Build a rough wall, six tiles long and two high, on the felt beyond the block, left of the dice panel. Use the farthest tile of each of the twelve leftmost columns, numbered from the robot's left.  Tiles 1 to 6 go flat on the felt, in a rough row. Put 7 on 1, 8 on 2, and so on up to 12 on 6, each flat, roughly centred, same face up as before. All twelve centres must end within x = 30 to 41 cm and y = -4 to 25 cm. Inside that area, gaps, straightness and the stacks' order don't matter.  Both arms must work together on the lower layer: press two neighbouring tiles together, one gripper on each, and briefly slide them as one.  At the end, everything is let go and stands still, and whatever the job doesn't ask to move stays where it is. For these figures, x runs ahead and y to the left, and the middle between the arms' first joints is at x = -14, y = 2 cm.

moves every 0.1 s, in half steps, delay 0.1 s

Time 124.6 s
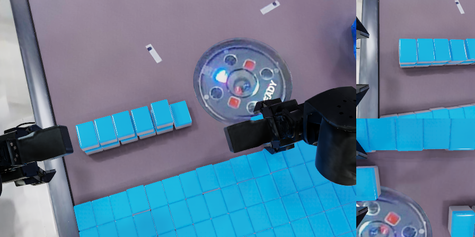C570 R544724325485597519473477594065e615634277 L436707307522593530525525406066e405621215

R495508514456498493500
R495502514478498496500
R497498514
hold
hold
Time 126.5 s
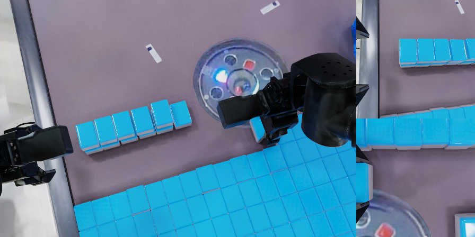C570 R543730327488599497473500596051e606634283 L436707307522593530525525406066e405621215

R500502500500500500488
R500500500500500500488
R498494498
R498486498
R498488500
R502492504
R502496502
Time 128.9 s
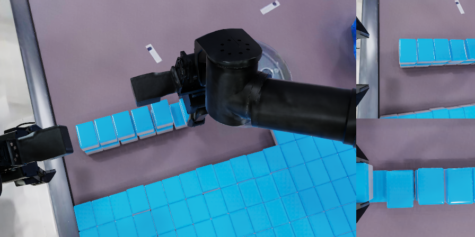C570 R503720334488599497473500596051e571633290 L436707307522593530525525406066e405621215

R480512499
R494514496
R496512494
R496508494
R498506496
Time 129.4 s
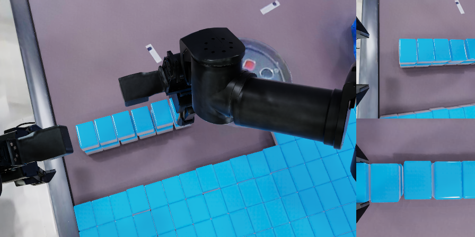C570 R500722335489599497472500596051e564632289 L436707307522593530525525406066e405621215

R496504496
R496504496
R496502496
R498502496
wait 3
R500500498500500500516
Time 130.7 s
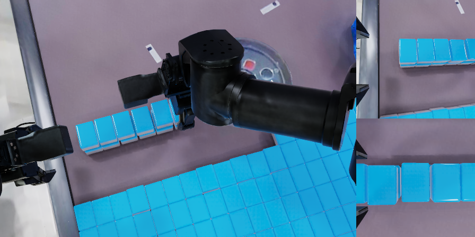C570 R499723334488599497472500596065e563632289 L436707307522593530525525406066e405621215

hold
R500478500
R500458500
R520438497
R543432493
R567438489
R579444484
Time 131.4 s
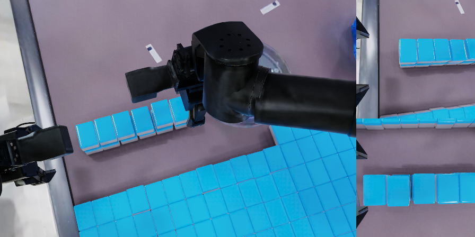C570 R505711332489599496472501596065e575630292 L436707307522593530525525406066e405621215

R573468485
R559490488
R531498492
R510498499
R496496502
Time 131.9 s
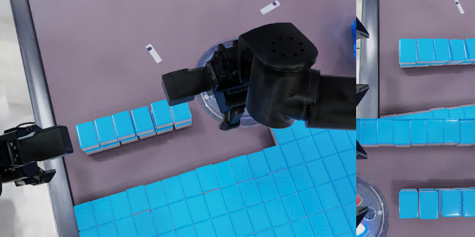C570 R519706329489599496472500596065e592629292 L436707307522593530525525406066e405621215

R498498502
R498498502
R498496502
R498498502
hold
hold
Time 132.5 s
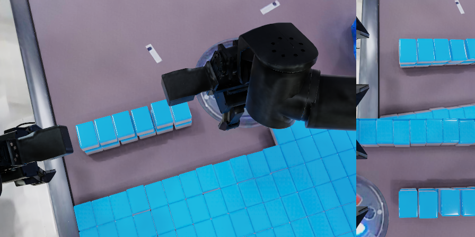C570 R519706329489599497472500596065e592629292 L436707307522593530525525406066e405621215

hold
hold
hold
hold
hold
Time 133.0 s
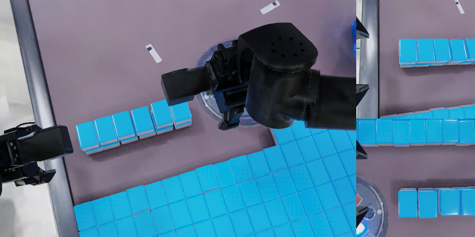C570 R519705329489599497472500596065e592629292 L436707307522593530525525406066e405621215

hold
hold
hold
hold
hold
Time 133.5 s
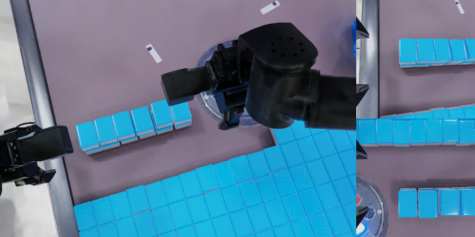C570 R519706329489599497472500596065e592629292 L436707307522593530525525406066e405621215

done
